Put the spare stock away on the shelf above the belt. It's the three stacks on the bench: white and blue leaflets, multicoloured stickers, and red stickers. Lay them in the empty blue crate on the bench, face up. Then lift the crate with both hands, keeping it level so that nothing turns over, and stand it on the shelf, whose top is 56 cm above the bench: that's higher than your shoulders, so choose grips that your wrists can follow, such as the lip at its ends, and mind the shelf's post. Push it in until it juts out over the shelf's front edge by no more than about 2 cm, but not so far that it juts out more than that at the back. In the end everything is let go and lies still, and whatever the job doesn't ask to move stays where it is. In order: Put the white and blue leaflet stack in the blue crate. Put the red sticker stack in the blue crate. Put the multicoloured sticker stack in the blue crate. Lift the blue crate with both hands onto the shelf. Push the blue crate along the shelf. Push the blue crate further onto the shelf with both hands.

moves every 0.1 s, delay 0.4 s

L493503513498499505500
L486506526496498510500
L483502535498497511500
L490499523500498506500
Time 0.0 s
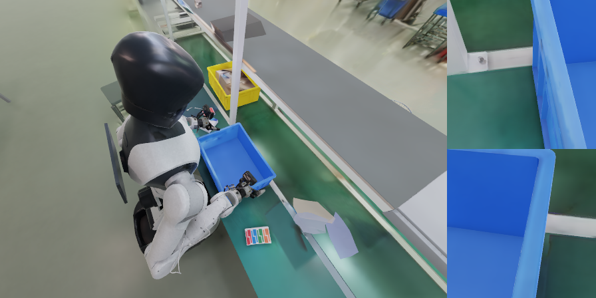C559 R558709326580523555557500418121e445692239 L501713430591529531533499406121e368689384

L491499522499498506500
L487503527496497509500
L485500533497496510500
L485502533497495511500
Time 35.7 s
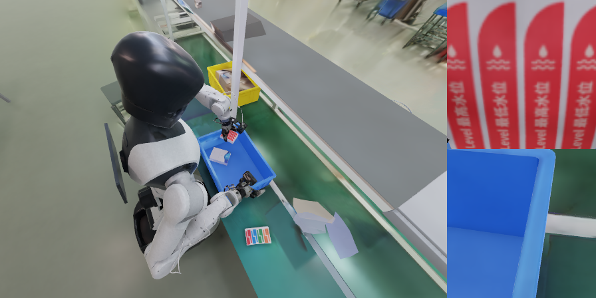C559 R558709326580523555557500418121e445692239 L517721402519597488448500414086e442649457

L512524472500504501490
L508516482
L507519485
L510525483500501501490
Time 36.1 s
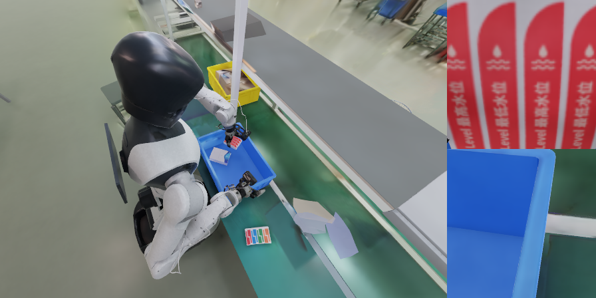C559 R558709326580523555557500418121e445692239 L523727392519597488444501417086e452652452

L510531477
L506521486
L504523489500501500490
L507529489
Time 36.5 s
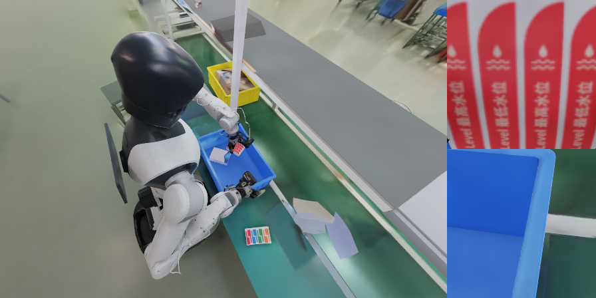C559 R558709326580523555557500418121e445692239 L528733385519597487442501418086e458655447

L505537484
L503525489
L501523494
L502524496
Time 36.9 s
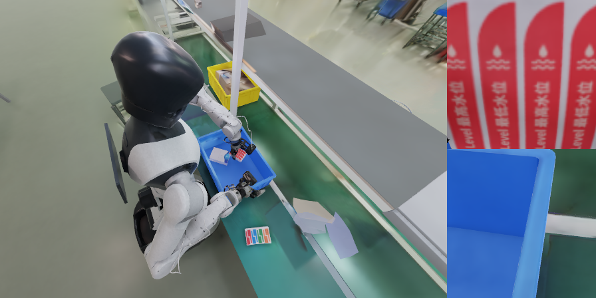C559 R558709326580523555557500418121e445692239 L531742380519597487441501419086e463660441

L499526495
L499521495
L499515497
L499512498
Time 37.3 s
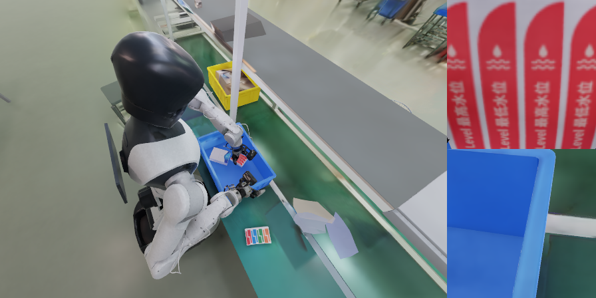C559 R558709326580523555557500418121e445692239 L534753376519597487441501419086e466665435

L499511499
L498511499
L498511499
L498510499
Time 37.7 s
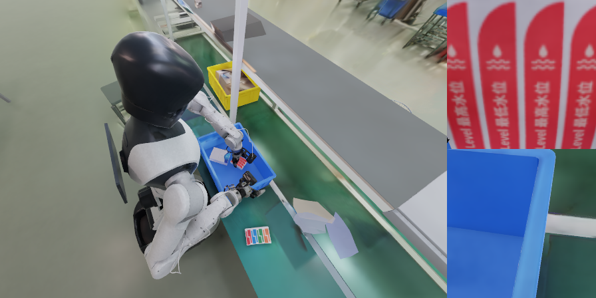C559 R558709326580523555557500418121e445692239 L534759374519597487441501419086e467668432

L498510499
L498509499
L497506499500501501514
L498503499500501501513
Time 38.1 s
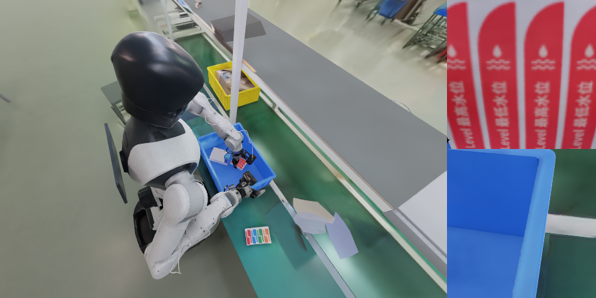C559 R558709326580523555557500418121e445692239 L534762374519597487441501419086e467670431

L498502499500501500512e497505499
L498502500e497505499
L497502499
L497502499
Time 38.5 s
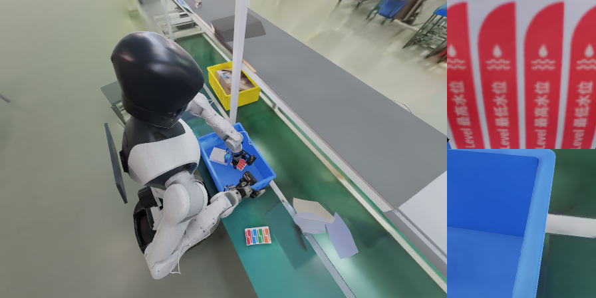C559 R558709326580523555557500418121e445692239 L534764374518597487441500419091e467671430

L498502500
hold
hold
hold
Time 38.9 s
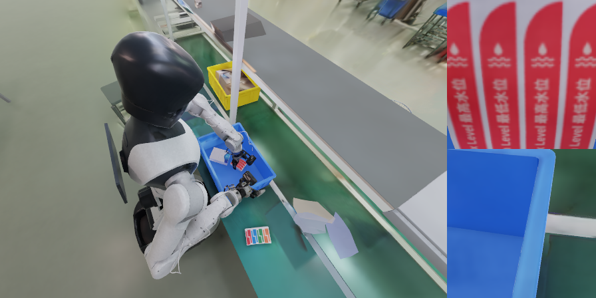C559 R558709326580523555557500418121e445692239 L534764374518597487440500420098e467672430

hold
hold
R509503488498502503500 L502492498500495498500
R518506476495504507500 L504484496500490495500
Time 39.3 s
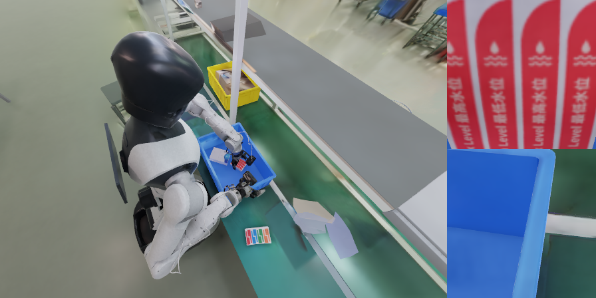C559 R558709326580523555557500418121e445692239 L534765374518597487440500420098e467672430

R523505472494504507500 L505481493499489494500
R524499473495506506500 L505478490497489496500
R526498472495507506500 L507475489496489498500
R525495474496507506500 L509475488495489498500
R519499471496507507500 L510473488493489499500
R513505467495508508500 L510470486492488500500
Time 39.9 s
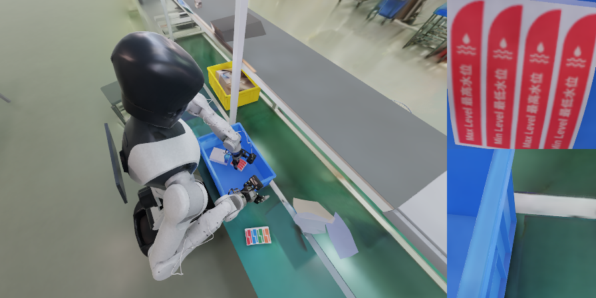C559 R564713318580534549552500415121e448693238 L536759372526596489452503413098e465672432

R508506472495506507500 L509475489493490500500
R504508473496506507500 L508475489492491501500e498505498
R500513468496507509500 L507472491490489502500e497506498
R499512474496505508500 L506477491491491501500
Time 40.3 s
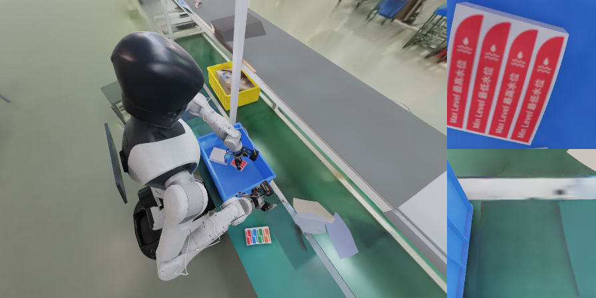C559 R573714304580548537542500409121e453695237 L539747367529595485469495405098e465672432

R497513474496504508500 L505478494491492502500
R494516471496505510500 L503475495488490503500
R495513477497505508500 L504480497491492501500
R495514478497504508500 L501480499490493502500
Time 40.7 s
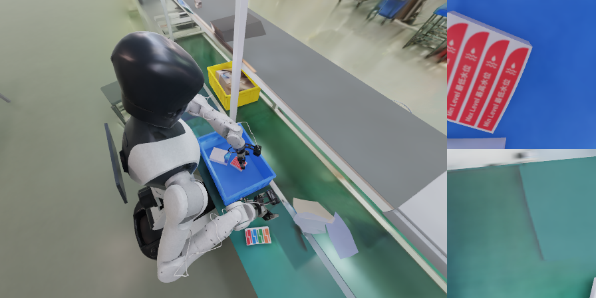C559 R573719293576558528535499406121e454694235 L542737363530593478482483403098e465673432

R492518474497505510500 L499476498486491503500
R490521471496506512500 L500471504484489503495
R490520474496505512500 L497473505484490503495
R491518477497504511500 L494475509484490502491
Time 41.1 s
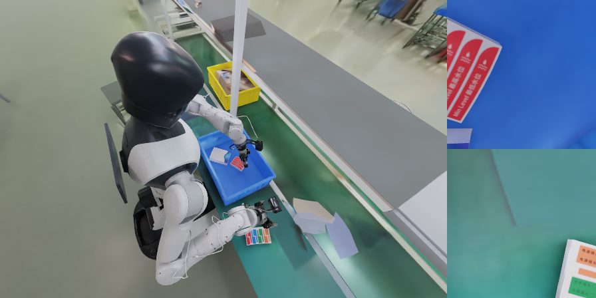C559 R571724284570568522530500405121e455692234 L542729360529590468493468405098e462674433

R491517479497504510500 L491477511483490501493e472518507
R492517481497504510500 L488479516483491501490e466519507
R493516483497504510500 L485480518482491501493
R495514486498504509500 L483482523482491500490
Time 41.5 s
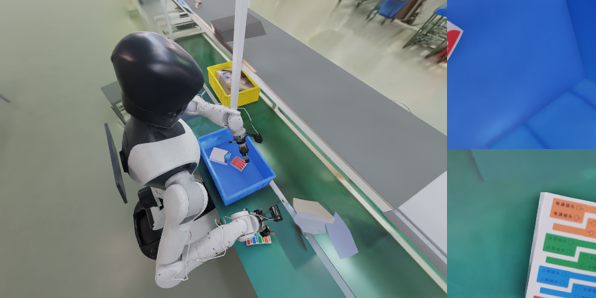C559 R567733274559580514523500403121e456691232 L542717362531582452508448415092e455677436

R495512489499504508500 L480485525483492499493
R497507494499502505500 L487492517490495499495
R498506496499502504500e510490489 L487495517491495499492
R498507495499502505500e513488487 L482491521488494498493
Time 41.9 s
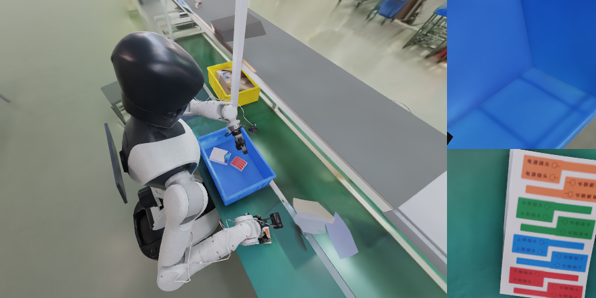C559 R564740267547588508518499402121e459690230 L536708369537568437518428433081e442683439

R497508494499501505500 L483495524490494499495
R497507495499501505500 L482497523491494498492
R497507495499502505500 L479497525489494497493
R498506496499502504500e511489490 L478499528490494498495
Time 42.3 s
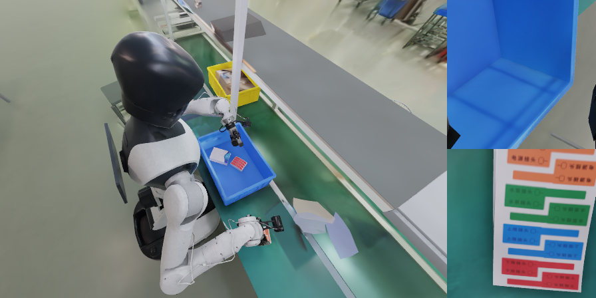C559 R563743265541591505514499401121e462688228 L530703377543556430521418447072e428687441

R498505498500502504500e512487488 L478501528491493498492e461502492
R498505497499501504500 L477501528491493497493e461501490
R499505497499501504500 L475503529490493497495
R499504499 L484503519494496499500
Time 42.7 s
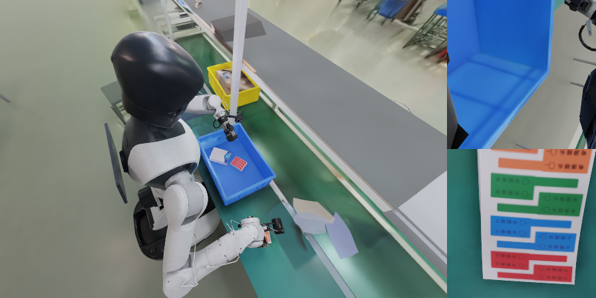C559 R561746263535593504512500401121e465686225 L523701387550544426521410461065e412687441

R500503499500501502500e510489492 L484505519495496499492
R499503499500501503500e512486491 L481503524494494497493
R499504497498500503500 L476508531493492497495
R499503498 L484507519495495499500
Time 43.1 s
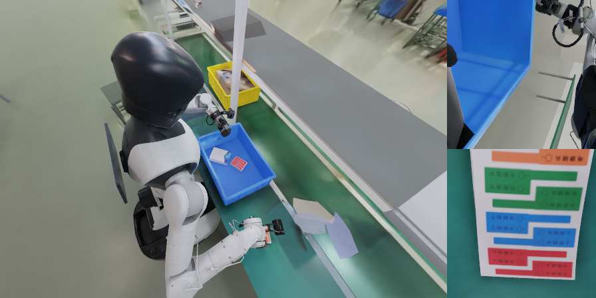C559 R561747262531595503511499401121e469683223 L515701396558534426520406473058e399687439

R499503499500501502500 L484509519496495499500
R499503499500501503500e509491495 L481506523495494496500
R499503499500501503500e511489494 L476511529494492497500
R500502498 L484508519496495499500
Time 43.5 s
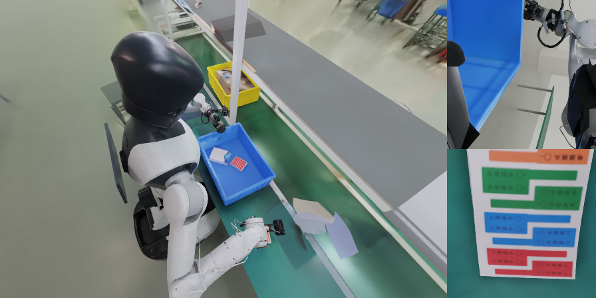C559 R561749262528596502510499401121e473679220 L508702406565524428517403483052e388684436

R499502498 L485511518496495499500e489504486
R499502499499501501500 L481511522495493496500e487505481
R499503499499501502500e508492496 L477516527494490496500
Re508490495 L485511518497494499500
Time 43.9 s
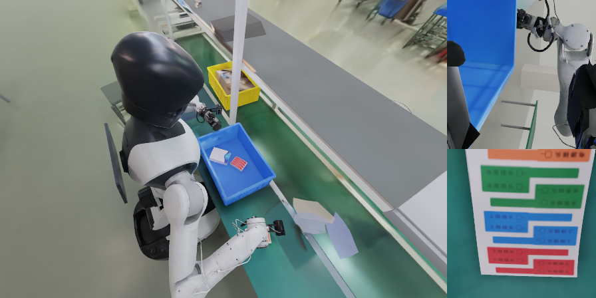C559 R560749262525597502509500400121e475677219 L501704413571517431514401489051e382683432

R500501498 L485515515498493499500
R499502498500501501500 L483517517497490496500
R500502498 L480523517496489497500
L486516512497493498500
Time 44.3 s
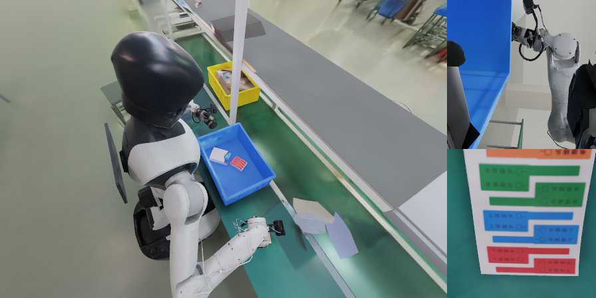C559 R560750262524597501508499400121e477676218 L494707422577510437509401496051e377684426

Re506493497 L493515504499494499500
Re506492497 L497515499500494499500
R499500499499500501500 L497515496499494499500
L498513496499495499500
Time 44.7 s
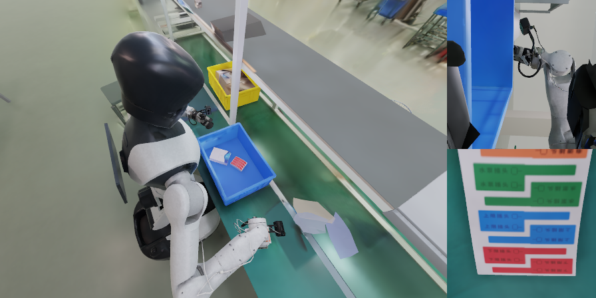C559 R560751261523597501508499400121e478675218 L488714428584504446505400500051e373686420

R500500500 L498511497499496499500
L499509498499497499500
L499509498499497500500
L499509498499497500500
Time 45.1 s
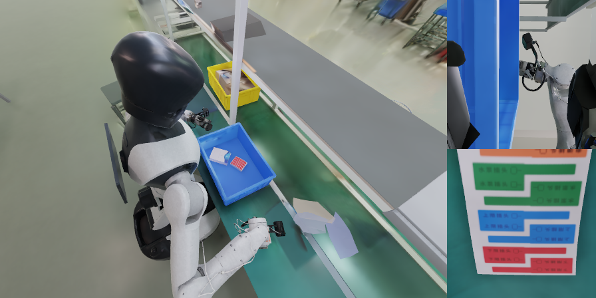C559 R560751261522597501507499400121e479673217 L487719428588502453503400500051e372687415

L499508497500497500500
L499506498
Re504495498 L499503499
Re504496498
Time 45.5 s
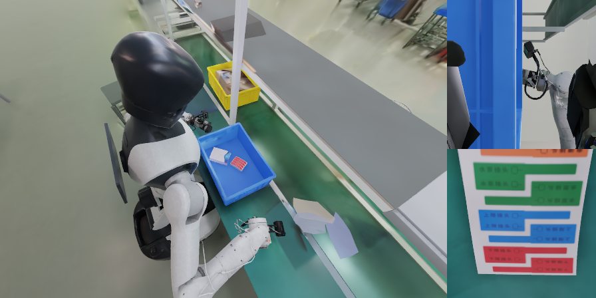C559 R560751261522598501507499400121e479673217 L486722427590501456502400501051e372689412

hold
hold
hold
hold
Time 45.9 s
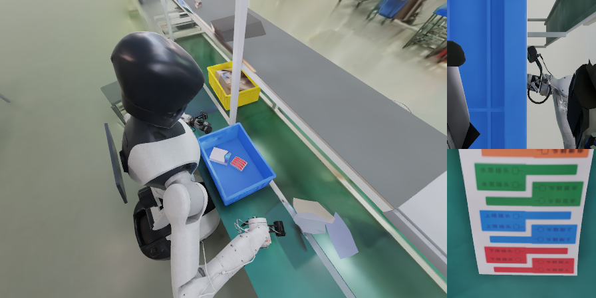C559 R560751261522597501507499400121e479672217 L486724426591501458502400501051e372689410

hold
hold
hold
R501504500
R502508500
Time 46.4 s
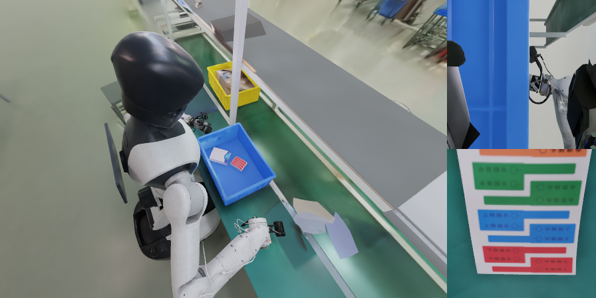C559 R560751261522598501507499400121e479672216 L486724426591501458502400501051e372689410

R502510500
R502510501
R502510501
R502509501
R502509501
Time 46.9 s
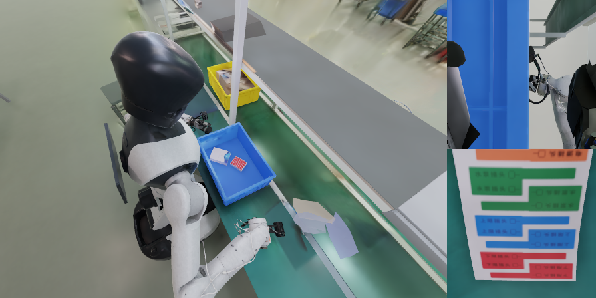C559 R560753261522598500507499400121e480672217 L486724426591501458502400501051e372689410

R502507501
R501507501
R501508501
R500510501
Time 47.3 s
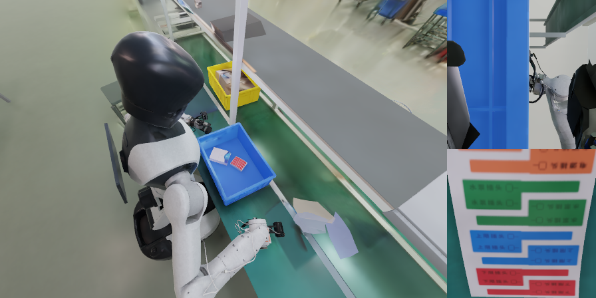C559 R561757261522598500507499400121e481673217 L486724426591501458502400501051e372689410

R500510501
R500509501
R501508501
R501508501
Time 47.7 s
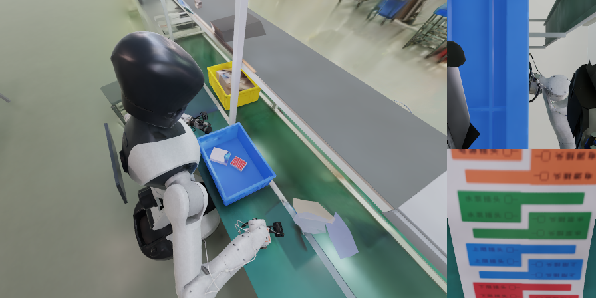C559 R561760261522598500507499400121e482674218 L486724426591501458502400501051e372689410

R501508501
R500507501
R501506500
R501504500500499500460
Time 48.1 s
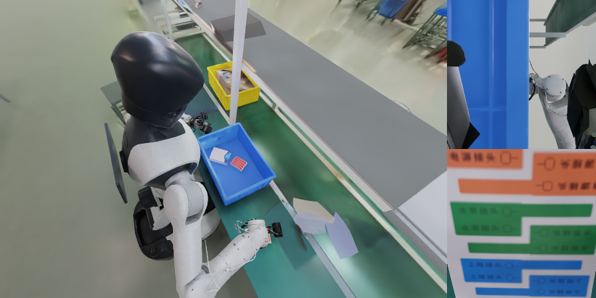C559 R561764261522598500507499400121e482675218 L486724426591501458502400501051e372689410

R501501501500500500460
R501500501500500500460
R501499501501500500460
R500499501501500500460
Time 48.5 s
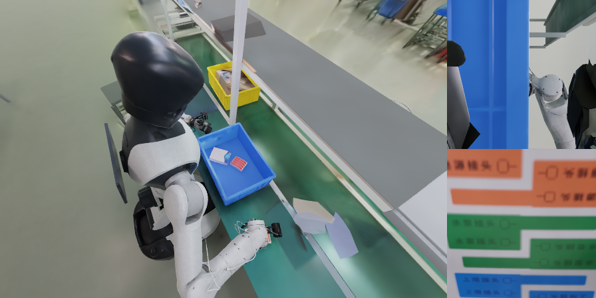C559 R561767261522598501507499400109e483676219 L486724426591501458502400501051e372689410

R500500501500500500460
hold
hold
hold
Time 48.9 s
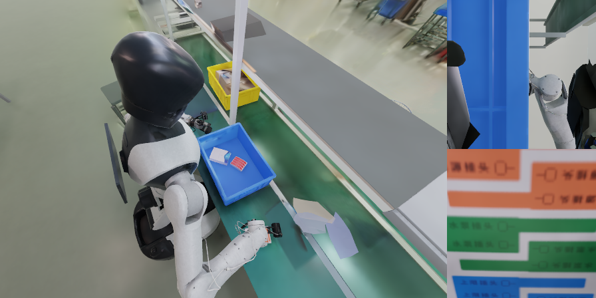C559 R561767261522598501507499400090e483676219 L486724426591501458502400501051e372689410

hold
hold
R504485504500499499490
R507470508
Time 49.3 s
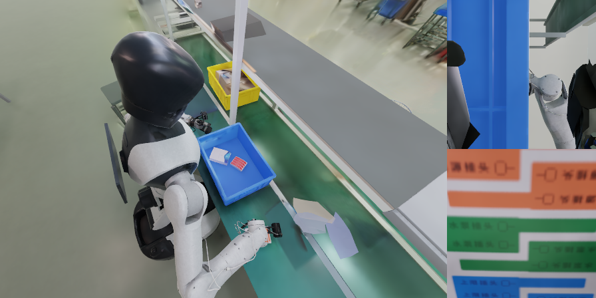C559 R561767261522598500507499400090e483676219 L486724426591501458502400501051e372689410

R518460519501497496490
R525458528501496495490
R518473520501497497490
R509489508
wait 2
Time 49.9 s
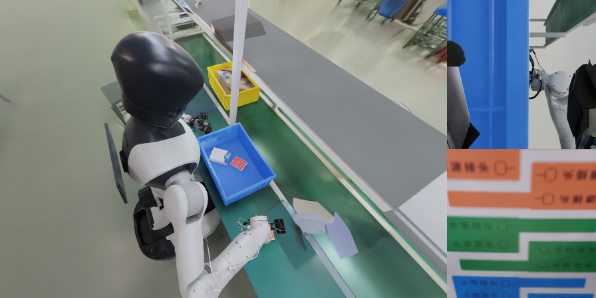C559 R565756266524597501509499400090e485674218 L486724426591501458502400501051e372689410

hold
hold
R512486516500498498490
R524473532500496496490
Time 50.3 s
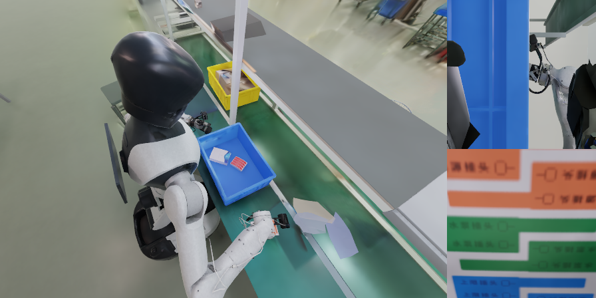C559 R568751269526597502511499401090e491672219 L486724426591501458502400501051e372689410

R529470537501494494490
R524476532501495495490
R519480528501496497490
R514486519501497497490
R515485520501497497490
R515485524500497497490
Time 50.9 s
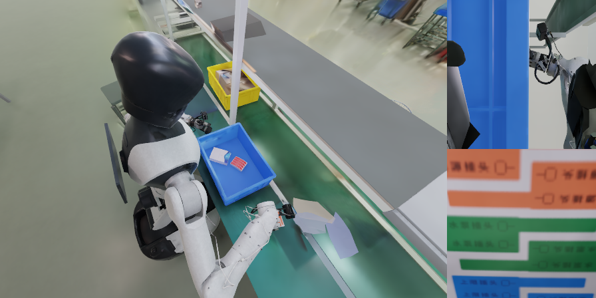C559 R577742282530595505517499402090e500670221 L486724426591501458502400501051e372689410

R519480530501496496490
R514485522501497497490
R512485523501497497490
R513484526501496497490
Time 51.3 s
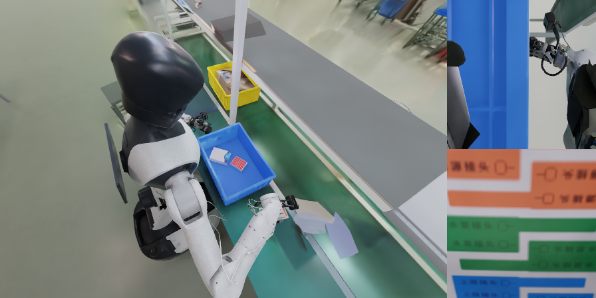C559 R582736290533594506522499403090e507671225 L486724426591501458502400501051e372689410

R515481532502495497490
R511486522502496497490e515496510
R511481531502494496490e518495514
R514473540501493495490
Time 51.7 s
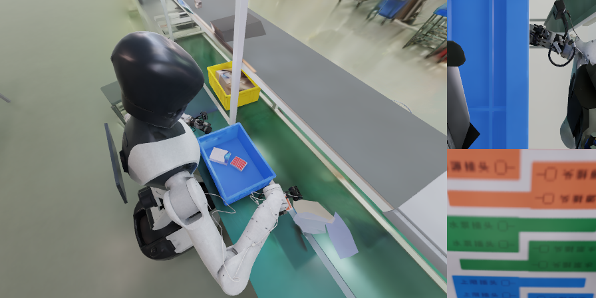C559 R587730300536593509527498404090e513674231 L486724426591501458502400501051e372689410

R511465553503490495490
R506464553503489495490
R496465551503488495490e522490522
R488465549503488495490e520485518
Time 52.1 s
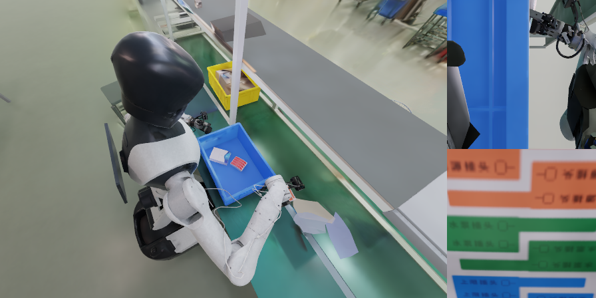C559 R592723312539591513535499406090e520675238 L486724426591501458502400501051e372689410

R481471538502489496490
R476478529502490497490
R473483523501491498490
R482488516501494499490e507486500
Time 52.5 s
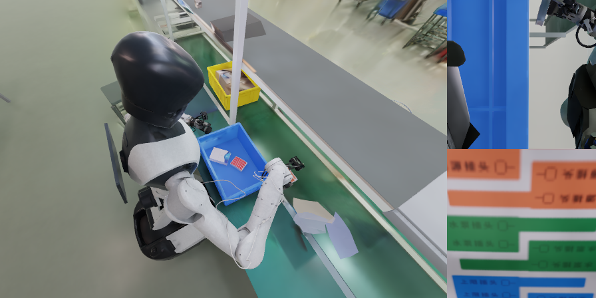C559 R592711330541589522548500412090e528675247 L486724426591501458502400501051e372689410

R479491512501494499490e506483496
R473493508499494499490
R465493512500492499490
R476495509500494499490
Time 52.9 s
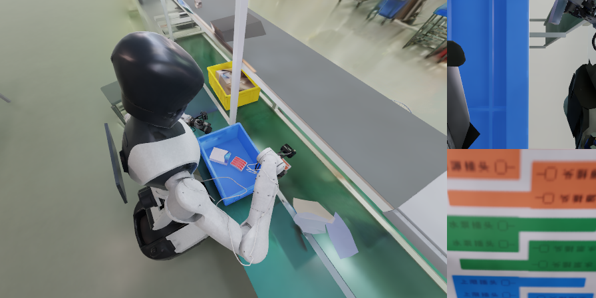C559 R581703343539587530560500420090e531671250 L486724426591501458502400501051e372689410

R476500506500494500490e502488495
R469505504499494501490e502486493
R464505503498493501490
R476503503499495500490
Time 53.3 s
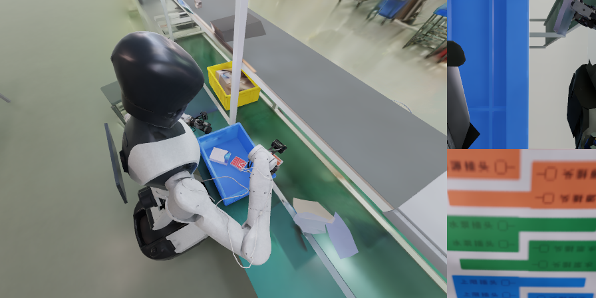C559 R571701346538587532566499424090e532668249 L486724426591501458502400501051e372689410

R476508501499495501490
R471514499499495501490e499494494
R465518499498494502490e499493495
R478511498498495501490
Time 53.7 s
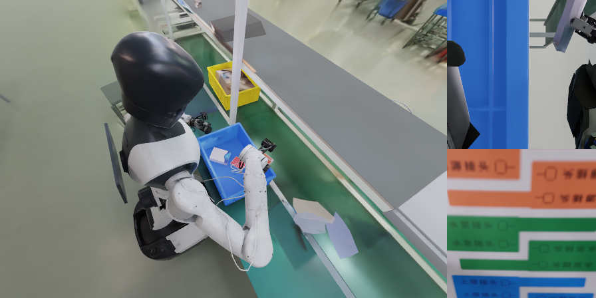C559 R559702348533588533572499431090e533664247 L486724426591501458502400501051e372689410

R480514499498496501490
R477520498498495501490
R469527497497494503490
R479518498498496502490
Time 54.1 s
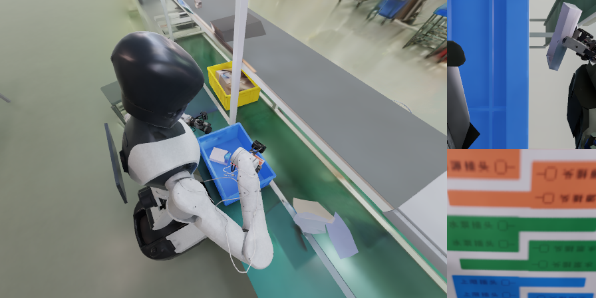C559 R548708347529590533576499435090e532664246 L486724426591501458502400501051e372689410

R482521498498496502490e500500500
R482526499498495502490e500501501
R478532496496495503490
R485521498497497502490
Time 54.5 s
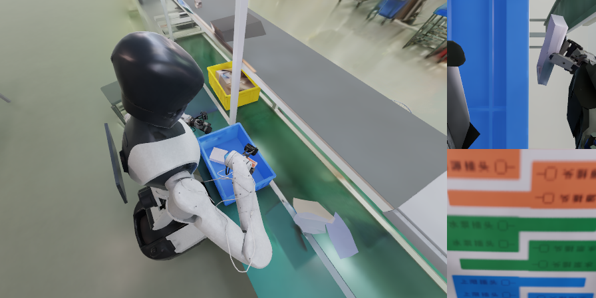C559 R540715346525591532580499440090e532665246 L486724426591501458502400501051e372689410

R487524498497497502490
R488530498497496502490
R484537496496495503490
R489525498498497502490
